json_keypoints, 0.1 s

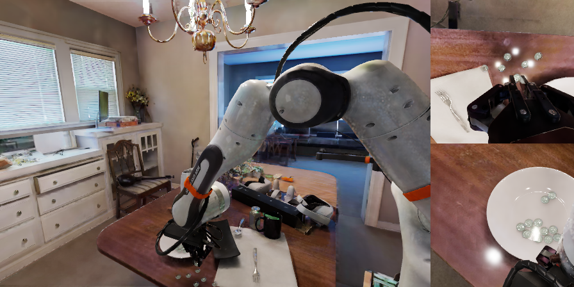R 573 49 58, -2 -1 -100, 98 19 -2, 18. Camera 123 515 621, 61 -77 -20, -78 -62 0
{"arm": {"points": [575.8, 50.7, 177.6, 554.7, 45.4, 58.1, 591.7, 52.6, 57.2]}}

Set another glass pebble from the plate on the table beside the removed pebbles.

{"arm": {"points": [507.5, 77.0, 167.2, 497.0, 76.0, 47.3, 517.0, 77.2, 47.2]}}
